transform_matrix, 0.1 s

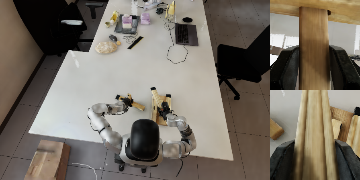R 297 -119 134, 76 25 -60, 34 -94 3, 35. L 371 92 59, 69 -37 -62, 35 92 -17, 26. Camera -146 40 1057, 52 3 -86, 9 -100 3
right matrix: 0.560 0.338 0.756 0.297 0.229 -0.940 0.251 -0.119 0.796 0.032 -0.605 0.134; gripper: 0.035
left matrix: -0.638 0.346 0.688 0.371 0.102 0.923 -0.370 0.092 -0.764 -0.166 -0.624 0.059; gripper: 0.026

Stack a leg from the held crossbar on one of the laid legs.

right matrix: 0.553 0.212 0.806 0.288 0.135 -0.977 0.165 -0.144 0.822 0.017 -0.569 0.125; gripper: 0.000
left matrix: -0.646 0.340 0.683 0.368 0.106 0.926 -0.362 0.096 -0.756 -0.161 -0.634 0.053; gripper: 0.000
